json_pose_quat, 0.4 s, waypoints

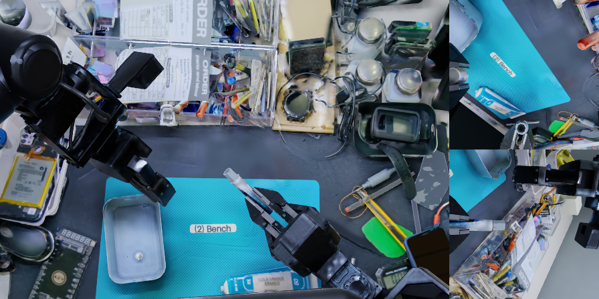R 297 -43 123, 68 57 -45, 69 -71 14, 9. L 318 100 129, -43 -50 -75, -40 -63 66, 18. Camera 132 16 1118, 24 -1 -97, -5 -100 0
{"right": {"position": [0.297, -0.043, 0.123], "rotation": [0.141, -0.775, -0.353, -0.506], "gripper": 0.009}, "left": {"position": [0.318, 0.100, 0.129], "rotation": [0.326, 0.893, -0.277, -0.142], "gripper": 0.018}}

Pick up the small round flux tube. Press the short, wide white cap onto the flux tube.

{"right": {"position": [0.278, -0.012, 0.114], "rotation": [0.151, -0.748, -0.361, -0.536], "gripper": 0.000}, "left": {"position": [0.331, 0.054, 0.158], "rotation": [0.430, 0.851, -0.237, -0.185], "gripper": 0.000}}
